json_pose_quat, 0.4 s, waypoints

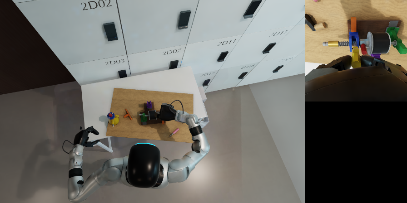R 324 -68 148, 32 10 -94, -20 98 3, 11, tips -26 77 133, -25 94 125, -55 42 57. L 152 287 135, 21 -80 -56, 97 24 3, 27, tips 26 64 128, 31 100 127, 56 43 50. Camera -14 -21 1181, 36 2 -93, 8 -100 1
{"right": {"position": [0.324, -0.068, 0.148], "rotation": [0.168, -0.097, 0.981, 0.034], "gripper": 0.011, "thumb": [-0.026, 0.077, 0.133], "index": [-0.025, 0.094, 0.125], "middle": [-0.055, 0.042, 0.057]}, "left": {"position": [0.152, 0.287, 0.135], "rotation": [0.376, 0.551, 0.691, -0.278], "gripper": 0.027, "thumb": [0.026, 0.064, 0.128], "index": [0.031, 0.100, 0.127], "middle": [0.056, 0.043, 0.050]}}

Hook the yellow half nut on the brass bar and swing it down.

{"right": {"position": [0.330, -0.070, 0.144], "rotation": [0.177, -0.093, 0.979, 0.036], "gripper": 0.000}, "left": {"rotation": [0.377, 0.551, 0.691, -0.277], "gripper": 0.032, "index": [0.031, 0.099, 0.127]}}
